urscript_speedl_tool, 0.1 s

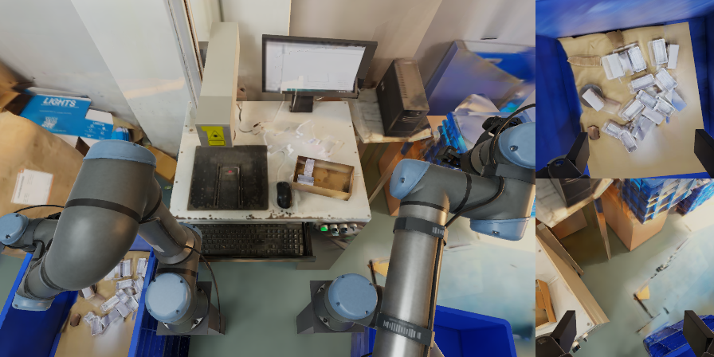R 512 632 404, 28 88 39, 81 1 -59, 88. L -642 1003 274, -4 100 3, 99 4 -11, 88. Camera 1048, 1 86 51, 100 -2 0

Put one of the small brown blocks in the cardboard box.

speedl(in_tool([0.000, 0.000, 0.000, 0.00, 0.00, 0.00]), a=5) # right
rq_move(0) # right
speedl(in_tool([-0.051, 0.011, 0.045, -0.06, -0.03, 0.07]), a=5) # left
rq_move(0) # left
